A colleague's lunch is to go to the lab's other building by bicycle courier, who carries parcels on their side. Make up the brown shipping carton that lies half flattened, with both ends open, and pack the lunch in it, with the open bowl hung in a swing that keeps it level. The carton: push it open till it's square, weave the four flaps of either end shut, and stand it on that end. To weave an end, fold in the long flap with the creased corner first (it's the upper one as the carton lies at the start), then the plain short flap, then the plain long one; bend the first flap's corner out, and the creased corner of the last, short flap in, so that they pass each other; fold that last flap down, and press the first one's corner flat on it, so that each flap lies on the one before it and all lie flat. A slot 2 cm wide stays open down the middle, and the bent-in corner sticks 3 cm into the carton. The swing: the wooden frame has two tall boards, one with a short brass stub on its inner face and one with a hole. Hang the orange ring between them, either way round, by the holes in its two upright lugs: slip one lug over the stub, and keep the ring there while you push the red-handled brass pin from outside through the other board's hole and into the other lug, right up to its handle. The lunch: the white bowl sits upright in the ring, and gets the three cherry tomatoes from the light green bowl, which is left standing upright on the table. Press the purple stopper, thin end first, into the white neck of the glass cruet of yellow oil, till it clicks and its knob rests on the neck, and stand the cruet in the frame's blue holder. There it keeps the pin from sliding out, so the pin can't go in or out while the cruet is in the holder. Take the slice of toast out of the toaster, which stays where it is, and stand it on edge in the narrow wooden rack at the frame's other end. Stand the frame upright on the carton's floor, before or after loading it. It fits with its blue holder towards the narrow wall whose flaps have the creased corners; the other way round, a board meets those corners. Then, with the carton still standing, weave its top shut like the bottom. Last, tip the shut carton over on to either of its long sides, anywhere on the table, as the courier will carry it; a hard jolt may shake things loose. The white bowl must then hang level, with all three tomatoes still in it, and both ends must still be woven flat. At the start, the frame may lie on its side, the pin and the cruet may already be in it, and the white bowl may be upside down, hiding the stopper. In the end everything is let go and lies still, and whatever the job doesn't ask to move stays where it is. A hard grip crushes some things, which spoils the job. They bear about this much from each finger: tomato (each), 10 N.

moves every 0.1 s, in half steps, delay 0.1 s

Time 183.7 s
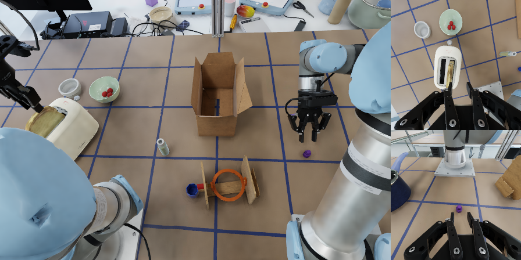C560 R586682338502571430400500497039 L371624345498600495594500466041

L484502509504510499500
L484502509504510499500
L486502508503510497500
L488502508503508497500
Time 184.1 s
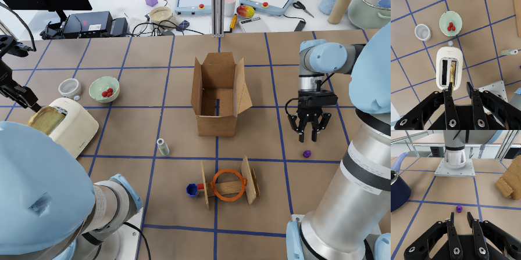C560 R586682338502571430400500497039 L369624346499600497592500462041

L487502506503508497500
L489502505502506499500
L489502505502506499500
L491502505
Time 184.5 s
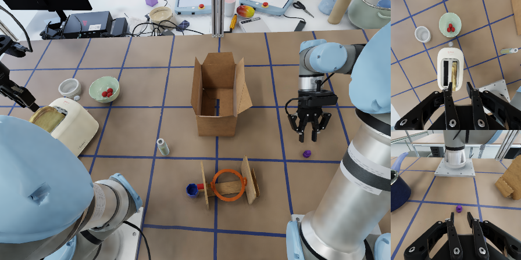C560 R586682338502571430400500497039 L368624347499600498591500459041

L491502505502506499500
L493502506
L493502506
L493502506502504499500
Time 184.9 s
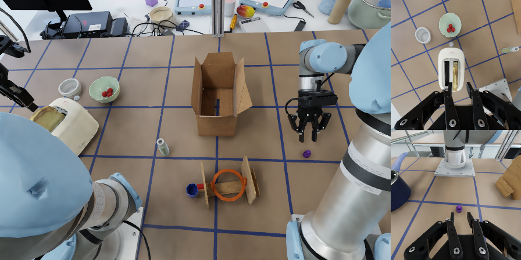C560 R586682338502571430400500496039 L367624347499600499590500457041

L493502504502504499500
L493502504502506499500
L493502504
L493502504502506499500
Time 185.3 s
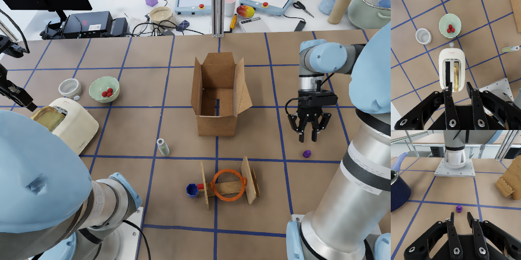C560 R586682338502571430400500496039 L366625347499600499589500455041

L493502504
L495502504
L497502503
hold
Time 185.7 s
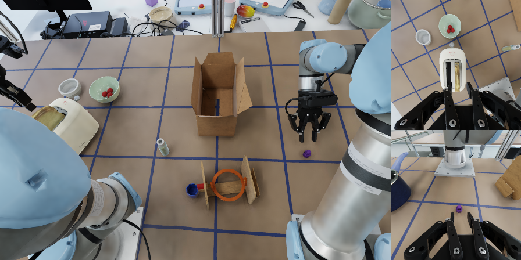C560 R586682338502571430400500496039 L365625348499600500589500454041

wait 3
R502508491499496498500
R501516483499494498500
R503524476499492498500
R503530470500490500500
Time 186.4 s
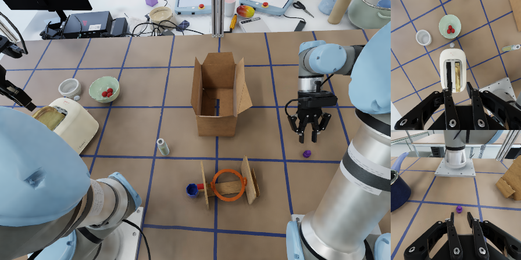C560 R587683336504571429400500495039 L365625348500600500589500453041

R503526474500492500500
R503526474500494500500
R503526476
R501526477
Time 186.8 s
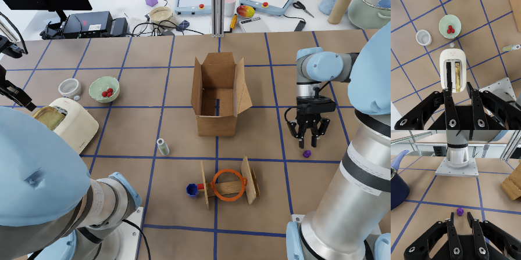C560 R587686333506570429400500492039 L365625348500600500589500454041

R501524477
R503520480
R502516487
R503510491
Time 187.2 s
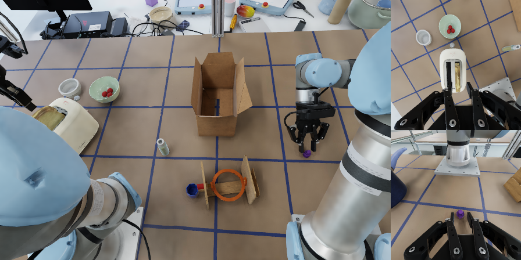C560 R587689330506571429400500491039 L365625348500600500589500454041

R502508493
R501506496
R501504496500500500461
R501504498500500500461
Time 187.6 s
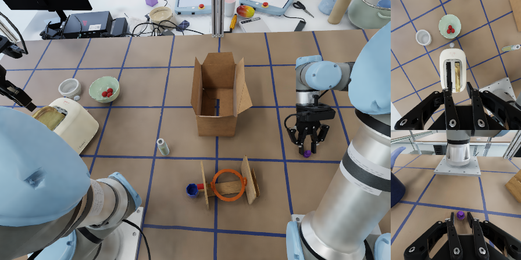C560 R587690329506571429400500491039 L365625348500600500589500454041

R502502499500500500461
hold
R500502500500500500475
R500500500500500500479
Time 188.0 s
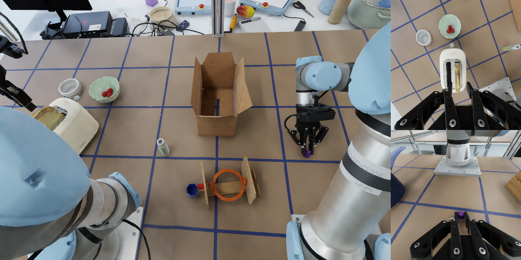C560 R587690329506571429400500491021 L365625348500600500589500454041

R500500500500500500479
R500500500500500500479
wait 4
R500496500
R500492500
R500488500
R500484500
R501480502
R501480502
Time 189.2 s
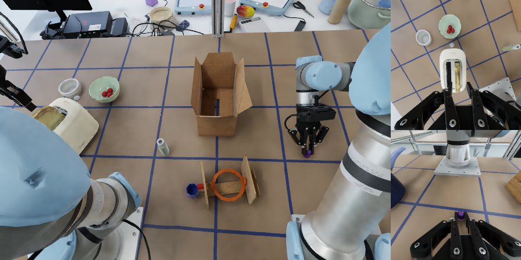C560 R587689329506570429400500491021 L365625348500600500589500454041

R501480502
R501482502
R501482502
R501484502
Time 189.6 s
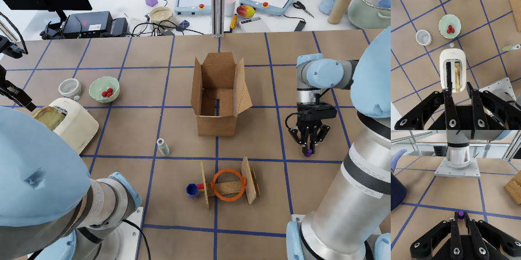C560 R587687329506570429400500491021 L365625348500600500589500454041

R501484502
R501486502
R501486502
R501488502
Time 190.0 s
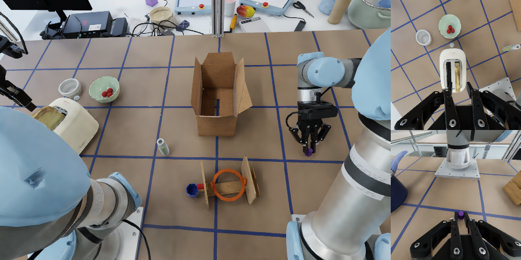C560 R587685329506570429400500491021 L365625348500600500589500454041

R501488502
R501488502
R501488502
R501488502
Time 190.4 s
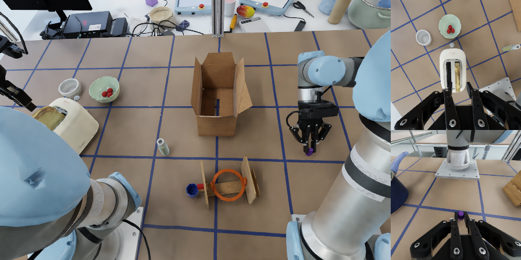C560 R587684329506570429400500491021 L365625348500600500589500454041

R501488502
R501488502
R501488502
R501490502
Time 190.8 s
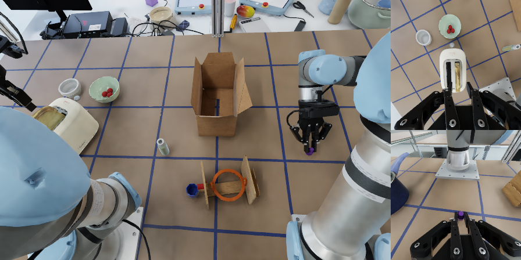C560 R587683329506570429400500491021 L365625348500600500589500454041

R501492502
R499494502
R499496502
R499496502
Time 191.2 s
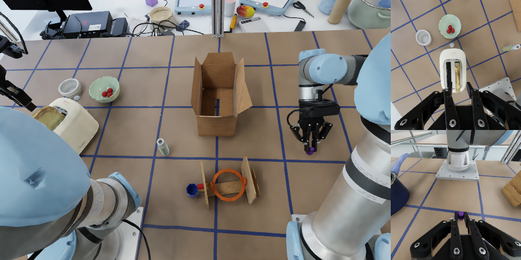C560 R587683329506570429400500491021 L365625348500600500589500454041

R501498502
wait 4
R505502511511504497490
R513502521521510492490
R516504526528512489490
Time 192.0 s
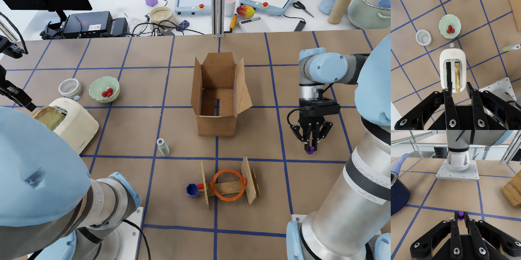C560 R588682330506572431400501492021 L365625348500600500589500454041

R522504533533516486490
R524504537537518485490
R523504535535518485490
R524504537537518485490
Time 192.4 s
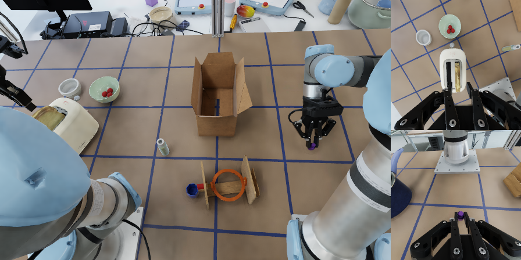C560 R590683334506581442400507499021 L365625348500600500589500454041

R526504538540520486490
R525504536538518487490
R526504538540520486490
R526502538539520484490
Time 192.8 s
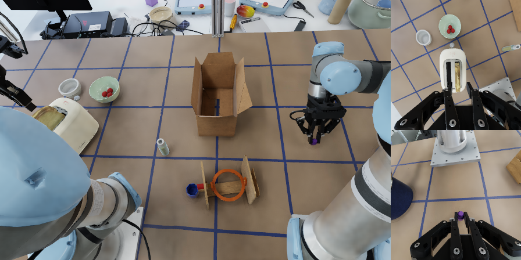C560 R593683339507589455401513509021 L365625348500600500589500454041

R524502537537518485490
R525502536537518485490
R526502538539520484490
R525502536537518485490
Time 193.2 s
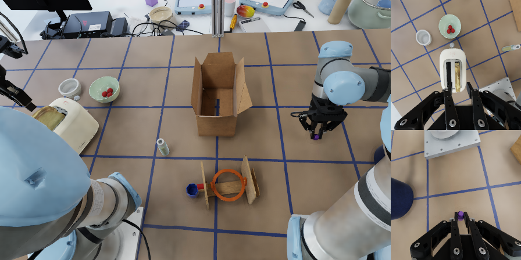C560 R596683343510594469403517519021 L365625348500600500589500454041

R526502538539520484490
R526502538539520484490
R525502536537518485490
R526502538537518485490
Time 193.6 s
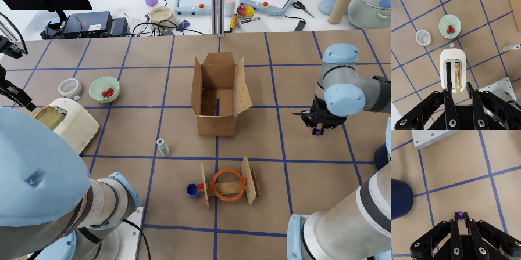C560 R599684348515598484406519529021 L365625348500600500589500454041

R528502538539518484490
R525502536538518487490
R527502536540518486490
R528502538540520486490
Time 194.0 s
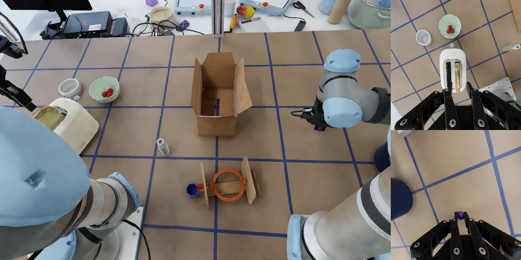C560 R602684353520598498410519539021 L365625348500600500589500454041

R525502536537518485490
R525502536537520485490
R527504536539520484490
R525504534535518485490
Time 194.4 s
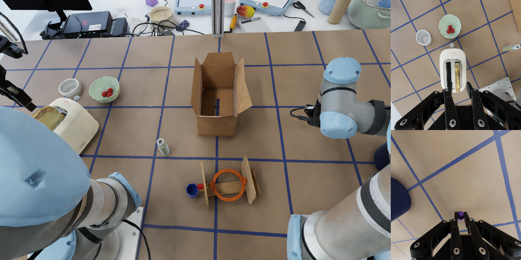C560 R605684358527596512415518549021 L365625348500600500589500454041

R525504536537518485490
R525502536539518484490
R525502534538518487490
R525502534538518487490
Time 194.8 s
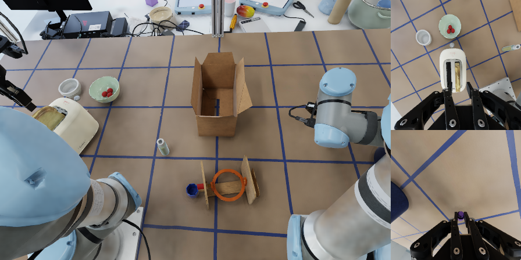C560 R609684363534591525420514558021 L365625348500600500589500454041

R524502532536518487490
R524502532536518487490
R518502524528514489490
R517504522526514490490
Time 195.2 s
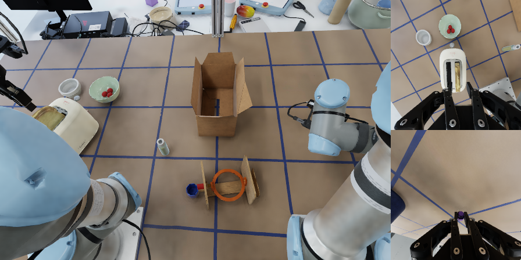C560 R612683367541584536425509566021 L365625348500600500589500454041

R515504521524512491490
R515504521522512491490
R515504521522512491490
R514504519521510492490
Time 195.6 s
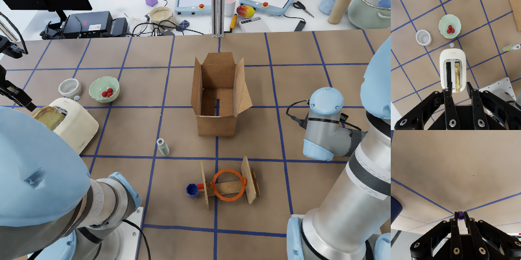C560 R613684370546578542429505570021 L365625348500600500589500454041

R510508514517508493490
R510512512513506494490
R507514508509504495490
R506516505507504496490
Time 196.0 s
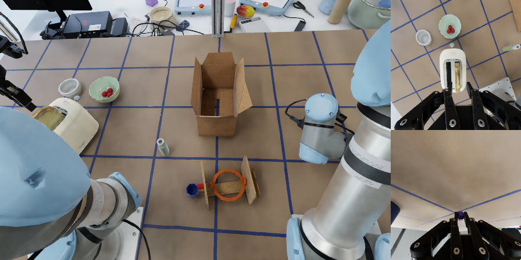C560 R615684372550574545431502572021 L365625348500600500589500454041

R504516505506504498490
R503516503
R503514503
R502514501504502499490
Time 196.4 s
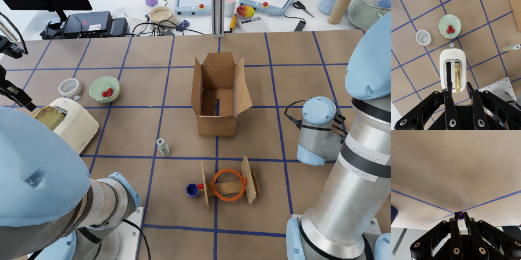C560 R615686372551572546432501573021 L365625348500600500589500454041

R502512501
R502512501
R502510501
R502510501502502499490
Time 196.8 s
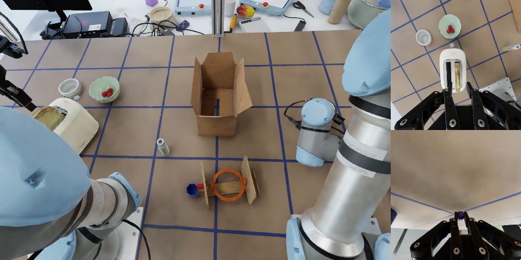C560 R615687373552571547432500574021 L365625348500600500589500454041

R501508502
R500510500
R500510500
R500510500
